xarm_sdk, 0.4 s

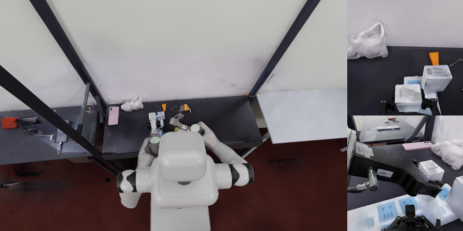R 397 108 42, 23 92 -30, 97 -24 2, 0. L 446 154 73, 86 10 -51, 11 -99 -1, 41. Camera -134 46 1248, 47 -3 -88, -6 -100 0
right.set_servo_cartesian([396.9, 107.9, 42.0, 176.9, -72.4, 79.1])
right.set_gripper_position(0)
left.set_servo_cartesian([446.4, 154.3, 73.2, -179.3, -59.6, 5.6])
left.set_gripper_position(503)

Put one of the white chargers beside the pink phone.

right.set_servo_cartesian([394.1, 103.2, 26.5, 178.8, -70.8, 76.9])
left.set_servo_cartesian([447.8, 154.0, 104.4, -179.8, -60.5, 6.1])
left.set_gripper_position(0)
